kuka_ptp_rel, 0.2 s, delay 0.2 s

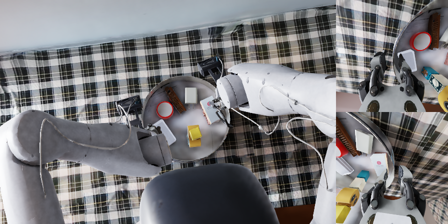R joints 30 -77 -66 -95 62 19 23, 403 -162 67, 7 3 -100, 30 -95 -1, 29. L joints -11 -79 46 -107 -105 41 43, 350 86 51, 38 8 -92, 20 -98 0, 30. Camera 175 31 1277, 18 -2 -98, -11 -99 0

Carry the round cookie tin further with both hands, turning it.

R: PTP_REL {A1 -1.23, A2 -2.39, A3 -0.74, A4 4.53, A5 -6.65, A6 -7.88, A7 1.03}
R: GRIP(29.6)
L: PTP_REL {A1 4.33, A2 -5.23, A3 -2.92, A4 2.33, A5 -12.93, A6 -6.88, A7 14.56}
L: GRIP(30.1)
